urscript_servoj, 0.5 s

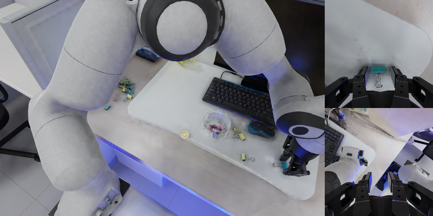R joints -6 -52 0 -140 0 87 7, 266 -324 456, 0 0 -100, -84 -54 0, 31. L joints -28 36 -30 -108 26 137 -49, 354 -222 79, 0 0 -100, -93 -37 0, 41. Camera -112 -7 735, 56 31 -76, 48 -87 0
servoj([-0.0972, -0.9140, 0.0081, -2.4422, 0.0047, 1.5252, 0.1213]) # right
rq_move(163) # right
servoj([-0.4833, 0.6347, -0.5278, -1.8811, 0.4519, 2.3958, -0.8577]) # left
rq_move(133) # left

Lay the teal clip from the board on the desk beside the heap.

servoj([-0.4828, 0.6328, -0.5281, -1.8814, 0.4510, 2.3944, -0.8690]) # left
rq_move(253) # left
